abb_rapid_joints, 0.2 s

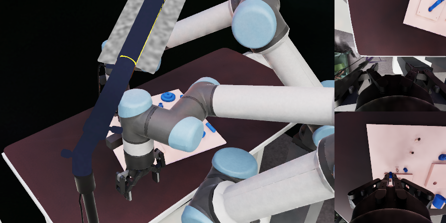R joints -149 -48 77 -114 -86 44, 526 244 58, -11 2 -99, -23 -97 0, 8. L joints -161 -129 146 -106 -91 19, 149 442 151, -1 -1 -100, 0 -100 1, 85. Camera -401 825 925, 60 -52 -61, -66 -76 -1
T_ROB_R: MoveAbsJ [-149.1,-48.3,77.4,-114.3,-85.7,44.4], vmax, fine, tool0;
T_ROB_R: g_MoveTo 8.4;
T_ROB_L: MoveAbsJ [-161.0,-129.3,146.0,-105.9,-90.5,18.9], vmax, fine, tool0;
T_ROB_L: g_MoveTo 84.9;

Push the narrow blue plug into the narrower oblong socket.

T_ROB_R: MoveAbsJ [-148.2,-49.3,79.8,-113.2,-82.6,46.5], vmax, fine, tool0;
T_ROB_R: g_MoveTo 0.2;
